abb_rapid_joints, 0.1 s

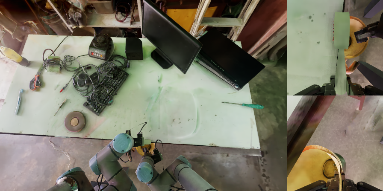R joints 134 -62 138 -171 -100 -73, 244 50 -87, 19 -6 -98, -88 -46 -14, 5. L joints 43 -96 145 -138 -89 -142, 312 174 32, 0 4 -100, -100 -10 -1, 22. Camera 321 58 948, 31 5 -95, 6 -100 -3
T_ROB_R: MoveAbsJ [134.2,-61.7,137.5,-171.3,-100.4,-73.0], vmax, fine, tool0;
T_ROB_R: g_MoveTo 5.1;
T_ROB_L: MoveAbsJ [43.2,-95.9,144.7,-137.5,-89.1,-142.0], vmax, fine, tool0;
T_ROB_L: g_MoveTo 21.8;

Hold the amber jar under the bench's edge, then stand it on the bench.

T_ROB_R: g_MoveTo 0.0;
T_ROB_L: MoveAbsJ [42.7,-97.4,144.7,-136.0,-89.2,-142.5], vmax, fine, tool0;
T_ROB_L: g_MoveTo 0.0;
